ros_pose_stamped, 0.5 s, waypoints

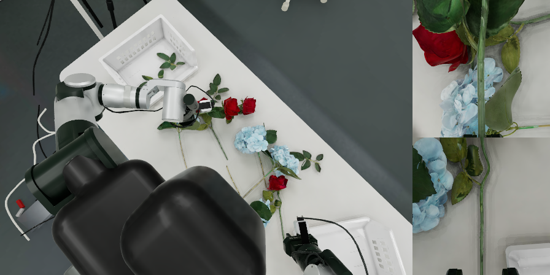R 245 -363 139, 19 24 -95, 80 -60 1, 27. L 283 265 152, 15 1 -99, -53 -84 -9, 4. Camera 153 20 1056, 13 13 -98, 72 -69 0
right_pose: {position: {x: 0.2449, y: -0.3630, z: 0.1391}, orientation: {x: -0.883, y: -0.443, z: -0.140, w: 0.067}}
right_gripper: {position: 0.0270}
left_pose: {position: {x: 0.2826, y: 0.2647, z: 0.1523}, orientation: {x: -0.957, y: 0.281, z: -0.071, w: 0.028}}
left_gripper: {position: 0.0042}

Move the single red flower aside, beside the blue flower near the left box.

right_pose: {position: {x: 0.2447, y: -0.3628, z: 0.1392}, orientation: {x: -0.883, y: -0.444, z: -0.140, w: 0.067}}
right_gripper: {position: 0.0263}
left_pose: {position: {x: 0.1422, y: 0.1686, z: 0.1520}, orientation: {x: -0.840, y: 0.506, z: -0.169, w: -0.102}}
left_gripper: {position: 0.0000}
